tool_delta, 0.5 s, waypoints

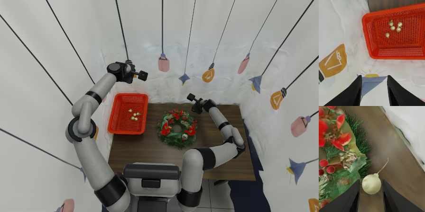R 237 1111 630, -32 91 27, 60 -2 80, 29. L -173 784 635, 2 97 26, -22 26 -94, 33. Camera 1244, -1 86 51, 100 1 0

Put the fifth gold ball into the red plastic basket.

R632360542500495472478 L500500500500500500501
